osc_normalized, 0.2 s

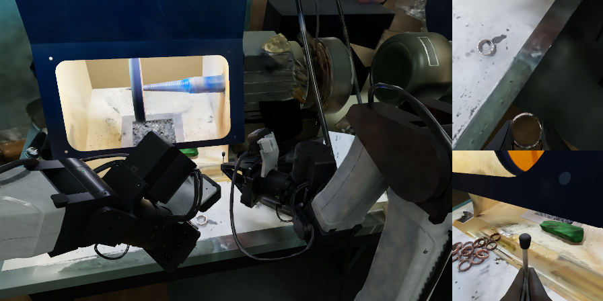R 362 -111 98, 68 71 -19, 69 -70 -16, 2. L 203 -14 107, 31 -42 -85, -78 -63 2, 22. Camera -78 -2 564, 72 -17 -68, -16 -98 7

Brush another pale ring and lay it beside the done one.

[-0.074, 0.089, 0.002, 0.010, -0.003, 0.099, 1.00, -0.035, 0.163, 0.075, 0.006, 0.021, -0.062, 1.00]
